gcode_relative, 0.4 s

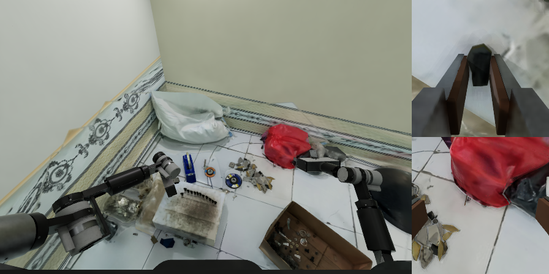R 696 -475 277, 72 0 -69, 1 -100 2, 74. L 604 187 121, -1 -3 -100, -91 -41 3, 13. Base. Camera 134 -1 1072, 67 1 -75, 0 -100 -1

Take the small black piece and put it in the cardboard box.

T2 G91 G1 X-27.7 Y-9.7 Z17.8 A-10.1 B8.8 C15.2 S0.0
M100 (base) 0.1 -0.1 0.1
